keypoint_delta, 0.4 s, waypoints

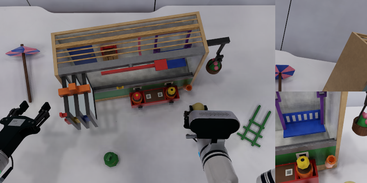R 157 797 193, -1 71 71, 100 0 1, 31. L -236 678 171, 30 50 81, 93 -33 -14, 53. Camera 868, 0 96 30, 100 0 0

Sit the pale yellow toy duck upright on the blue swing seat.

R470451537484493499472493511 L500500500504499499496501501
